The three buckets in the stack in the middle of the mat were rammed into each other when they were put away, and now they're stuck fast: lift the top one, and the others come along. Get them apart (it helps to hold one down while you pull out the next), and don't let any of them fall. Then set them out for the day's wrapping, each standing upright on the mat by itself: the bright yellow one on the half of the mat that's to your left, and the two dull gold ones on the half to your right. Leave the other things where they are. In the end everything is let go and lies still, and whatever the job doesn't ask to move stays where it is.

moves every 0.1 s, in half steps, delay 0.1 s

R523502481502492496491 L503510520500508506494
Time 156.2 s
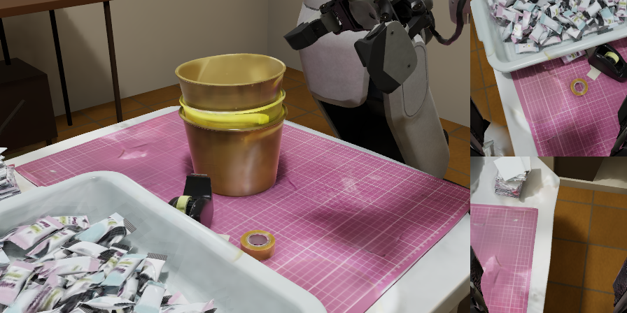C526 R428537483446555436423499564121e512537572 L524537375427559466457500591121e604533461

R548504461504484494491 L504522540499516514494
R536500468502486496494 L510522530500510508500
R536500468500486496486 L510524530502510508490e541494520
R548502459502484494487 L506522540499516514491e555490521
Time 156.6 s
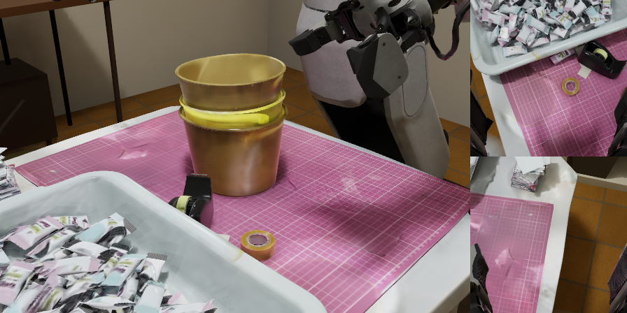C526 R434538478453557433418500557110e511537571 L524539381420553471465498594114e608533465

R559504451504480492491 L513538549501518512494
R536500468502486496500 L510528532502512506500
R534502468502486496486 L508522528500510508490e548486505
R548506459502482492487 L506522538499516514491e558480505
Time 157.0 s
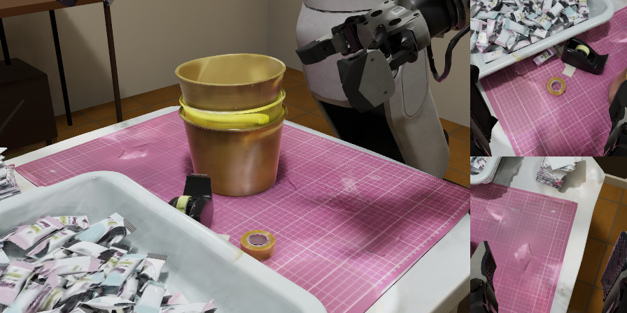C526 R444539470464561429412503547095e510538568 L525542388412543480476496597103e617531469

R559504449502478492491 L513540551501520512494
R536500468502488496500e478498495 L510526530500510506500
R536500468502488494486e474498495 L508522528500510508491e538484498
R546504461504482494487 L506520540499516514491e546480491
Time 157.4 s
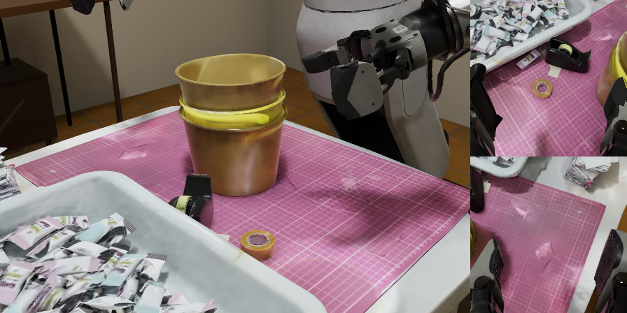C526 R452539463475563427408507538084e507538566 L527547395408537489486496599096e623528471

R557506453504478494492 L513538551501520512494
R536502468502486496500 L508526532502512506500
R536502468502486494486e473496487 L508522528502510508490e531482484
R548504459504482492486e467494484 L506522540499516514491e548472469
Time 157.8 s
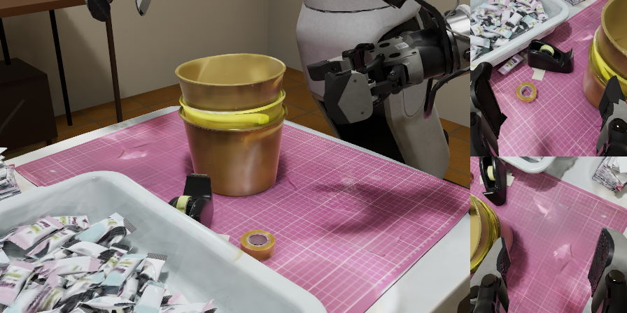C526 R461540456486565426404510527072e504537562 L528551402404529498497496600087e629526470

R556506455506480494491 L513540551499520510494
R534502470502488496500 L508526534500512506500
R536500468502486496487 L506522532502512508490e526480468
R544502463502484494487e467490482 L506522538501516512491e532474454
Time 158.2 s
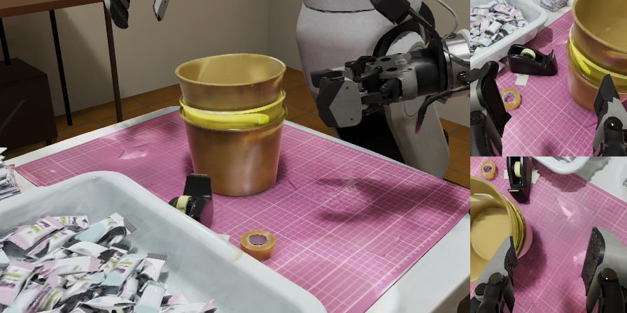C526 R470541449497568427402514516059e499536558 L529555410402520508508497600078e635522466

R548500461502484494492e461488482 L510534541500518506494
R531504472504488498500 L506524534500514506500
R517502483502492498500 L503512518500506504500e516480465
R517500485500494498491 L503510514500504504493e520476459
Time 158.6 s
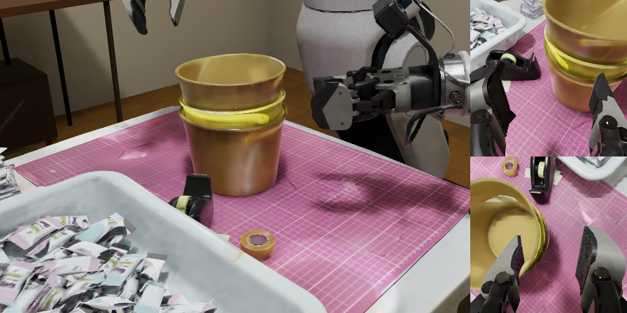C526 R478541443507569428402517507049e494535555 L530558416402513517517498598071e639519459

R519502483500494498491e472490496 L505514522500508504493
R521500483502492498494e464488498 L505516520500508502500
R509502489502494500500 L503510512498506502500e506484466
R510502491 L500506508498504504500e508480462
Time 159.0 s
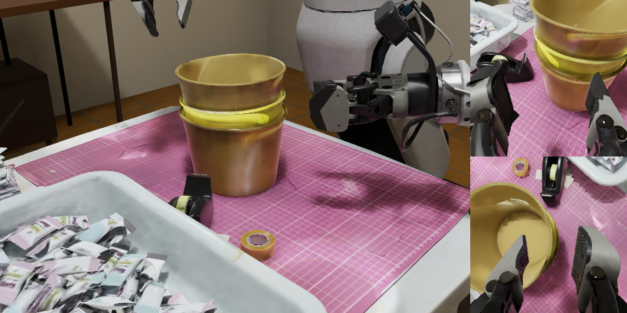C526 R481541440511569428402519503041e490533553 L531560419403510521521499598064e641516454

R512504491502496498500 L503508514500506502500
R513500489e472488498 L503508512502506502500
R511498489500496498500e466486500 L503508510
R504502494 L500506506500502502500e503486474
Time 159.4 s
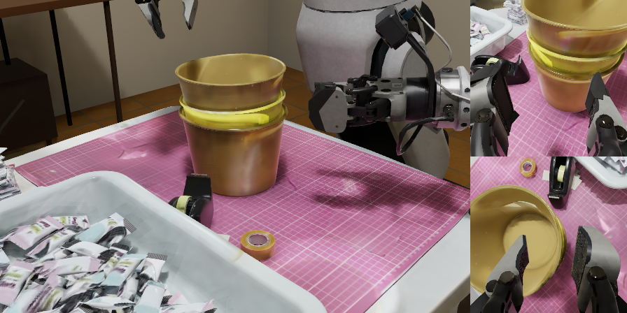C526 R484542438514569429402521501041e488532552 L531561421403508524524500597064e641513449

R500504498 L500502504e503486476
L502504504
hold
hold
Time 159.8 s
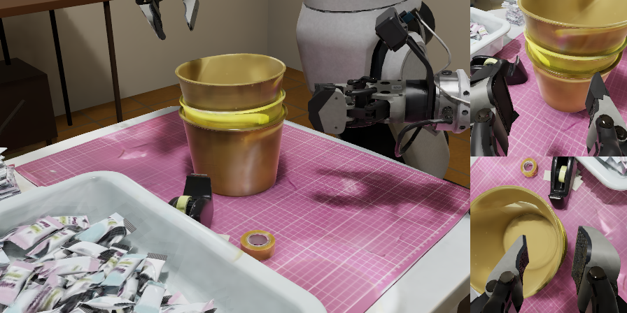C526 R484542437515569429402521500041e486532553 L531562422403507525525500597064e641512446

hold
R500530500 L486498505
R502560502 L474496507
R504562508 L474494507
R508560506 L470494510e491502488
R510564501 L461494512e487504487
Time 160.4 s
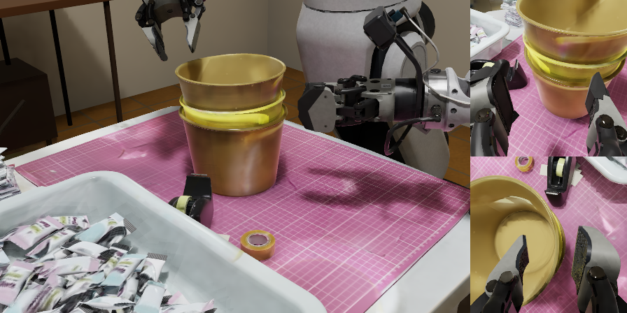C526 R485551437514569429402521500041e488533555 L527562423403507525525500597064e640513446

R512568505502498498487 L465494514
R510560505502498498487 L474494507
R504534504502500500464 L482496505
R504516504502500500470 L484498505
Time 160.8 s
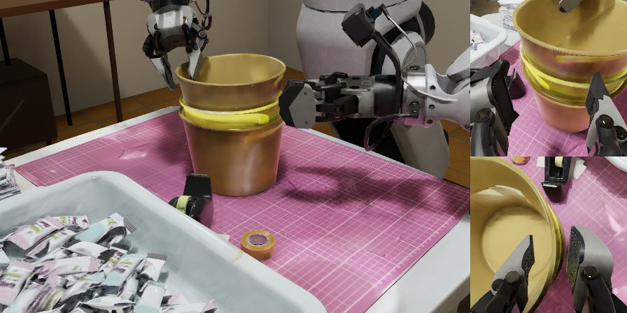C526 R486562437515569429402521499023e490534558 L521561425403508525525500597064e638514445

R502502500500500500484 L484498505
R500500500 L484498505e495498488
L490508503e493498486
L494516504
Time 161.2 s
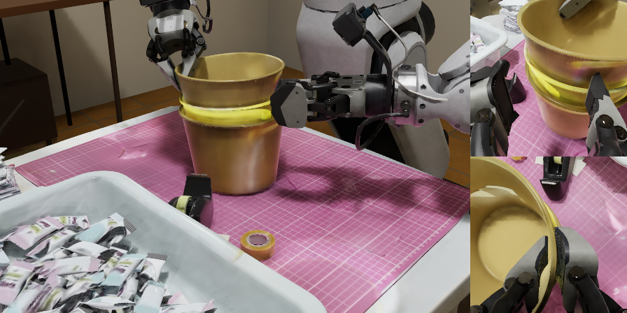C526 R486563437515569429402521500004e491534558 L519561425403507524525500597064e637515444

R504498500 L496520504
R504496500 L496518504
R506490500 L498516504
R506484500 L500516506
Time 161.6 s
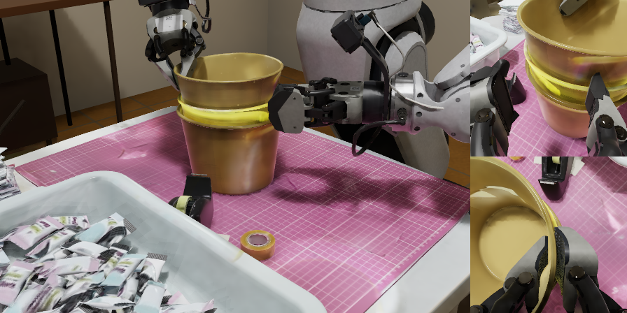C526 R485563438514570430402520501004e490534558 L518563425403506525525500597064e635516443

R508474498 L500512506
R506464496 L500510504
R504450496 L500508502
R504442494 L500508502
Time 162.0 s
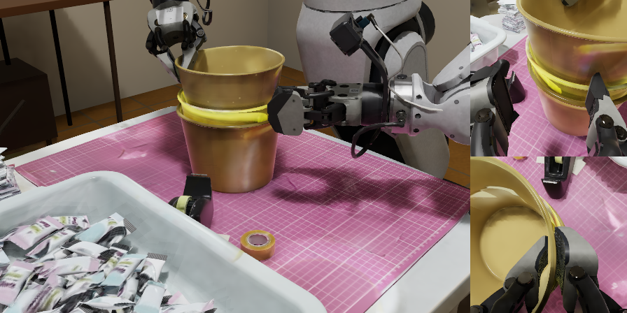C526 R486558438515570430402521500004e490533557 L518564425403506525525500597064e635516443

R502432494 L502504504
R500434494 L502500504e506492492
R498450494 L502498502e505490490
R496460494e474488493 L504492502
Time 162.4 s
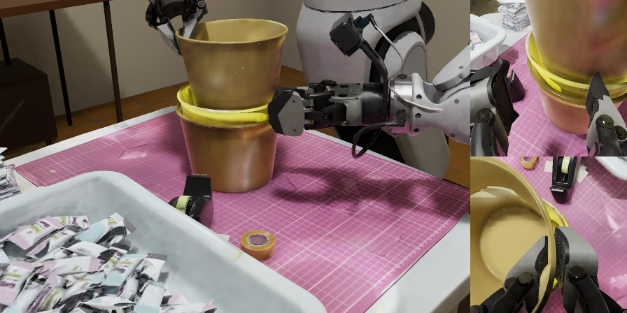C526 R487549438515570430402521499004e488532555 L518564425403507525525500597064e635515443

R496462496e470486494 L504484498
R492466498 L506484498
R496472500 L506488498
R498478500 L504490498
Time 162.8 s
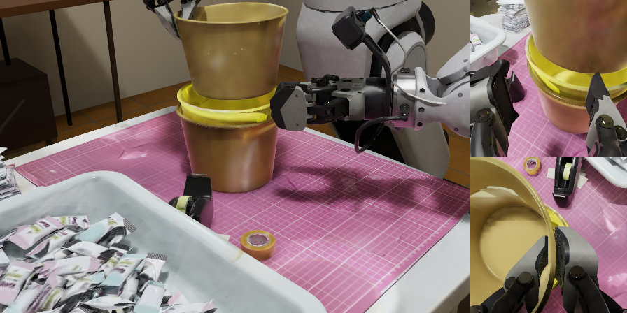C526 R487542438516570430402521499004e483530553 L519562426403507525525500597064e637514442

R496472498e472486498 L508484496
R496466498e466480496 L510476495
R492474498 L508484498
R496488498 L504492500
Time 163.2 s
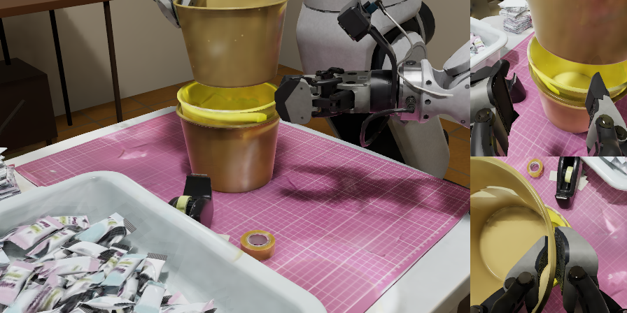C526 R487538438516569430402521500004e480529553 L521559425403507525525500597064e639512441

R498496498
R498496498
R498496500
R498496500
R498496500
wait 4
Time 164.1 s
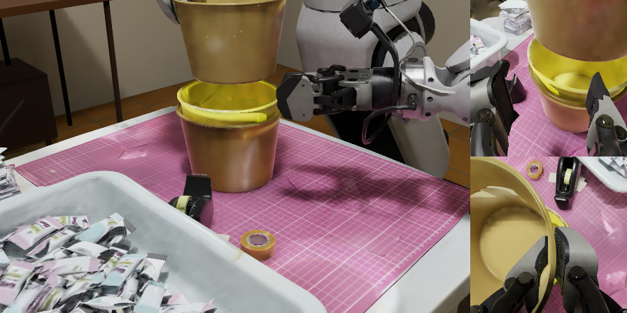C526 R487537438515569429402521500004e479528553 L521558425403507525525500597064e639511441

hold
R470500506 L498500500500500496500
R440500509 L496500498500500492500
R442502509 L496498498500500494500
R444502509e465478516 L494500500500500492500
R436502510e459474518 L494500500501500488500
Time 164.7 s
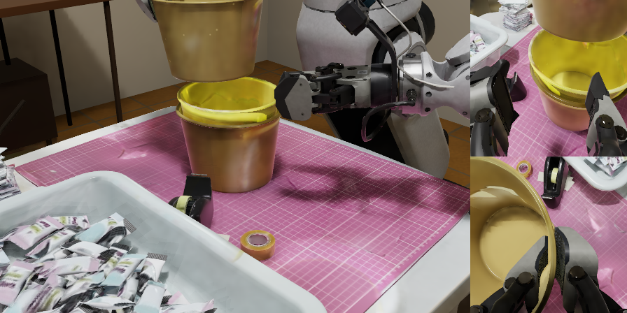C526 R478537439516569429402522499004e476526555 L520559425404511525525499597064e640511441

R417504515 L494498500501500486500
R446502509 L496498500500500492500
R448502509 L496498500500502492500
R440502509 L494502498501500486500
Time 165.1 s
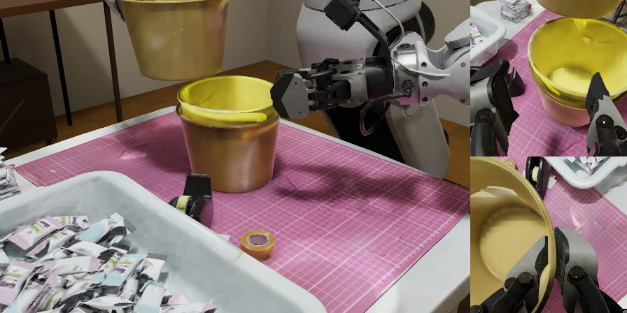C526 R467537441516569429402521499004e470522558 L519559425405518525525496597064e641509440

R421504514e469472514 L492496496501500486500
R448502509e473476512 L494496498500500492500
R447510511 L494498498500500492495
R440516509 L492500498501500488495e499486482
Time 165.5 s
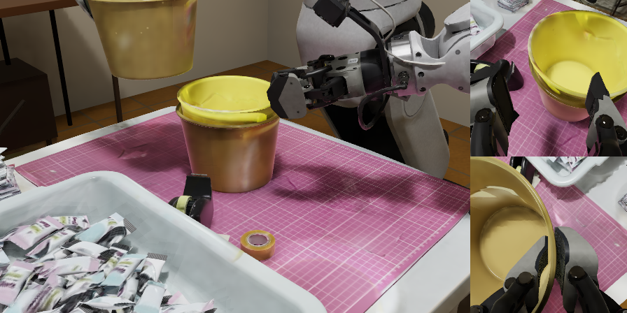C526 R455537443515569429402521499004e466519560 L518559424407526525524494597063e641508438

R423520514 L490496499501500486500e499486478
R450512509 L494498502499502490500
R458526506 L494498502499500490500
R456542506 L494500500501500486500
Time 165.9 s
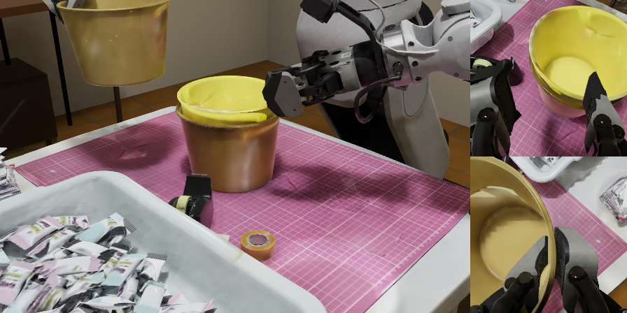C526 R443541445515569429402521499004e464516560 L517559424410535525523491597060e641506435

R445554511 L492496500501502486500
R466534508 L494498498500500492500
R484542505 L494498500500500492500
R492560500 L494500502501500488500
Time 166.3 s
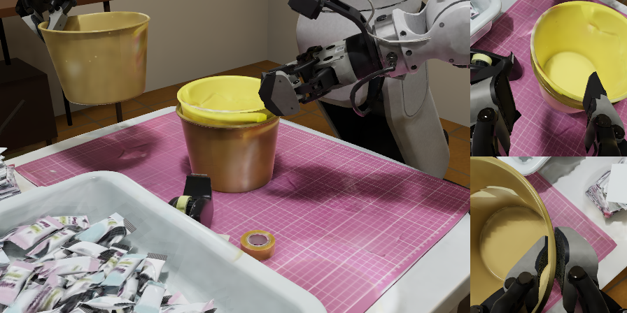C526 R436548447515569429402521500004e464516560 L516558424412541525523488597060e640505434

R492584504 L492496500501500486500
R500554502 L494498500499500490500
R504552502 L494498500500502492495
R504562498 L494500500501502488495
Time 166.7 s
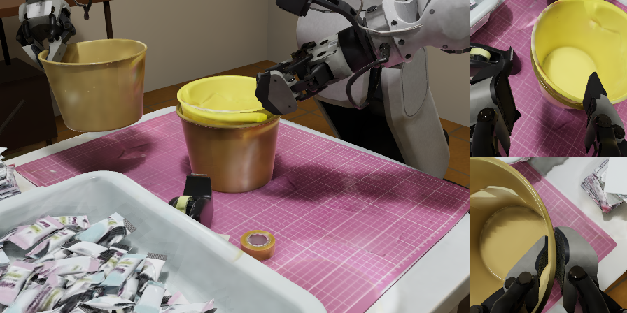C526 R434559447515569429402520500004e465518559 L515558424416547525521486597059e639505432

R506584502 L492498500501500486500
R508554500 L494498500499500490500
R508544500 L494498502499500488500
R506548498 L492500500501500480500
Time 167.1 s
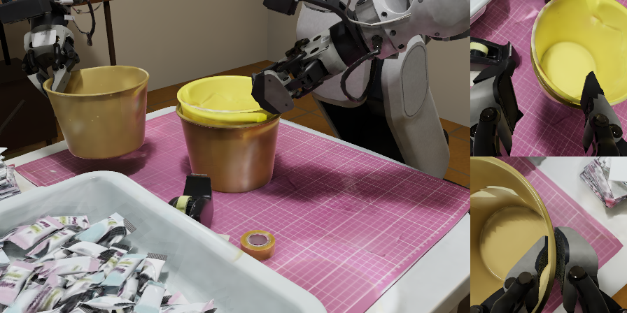C526 R434571447515569429402521500004e467519557 L514558423420555526520484597055e637504429

R506552502 L488494501503502478500
R508542502 L486494499501502480500
R506524500500498498532 L486494499501500480495
R506514498502498500532 L486494503503500480495
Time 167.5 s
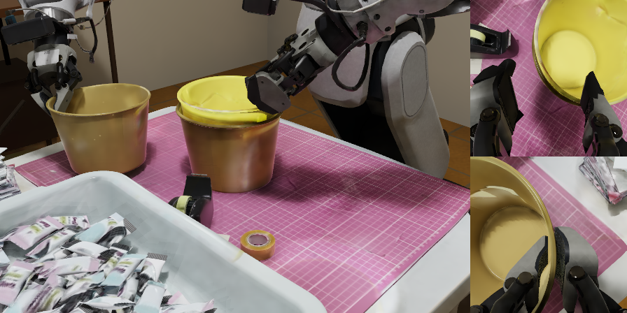C526 R434578447515569429402521500008e468520556 L512559423430566526517480596054e632505426

R504504498500500500524 L484494501501502480500
R504498498500500500507 L486496501501500478500
R500478500 L486494499501500478500
R494458500 L486494501503502480500
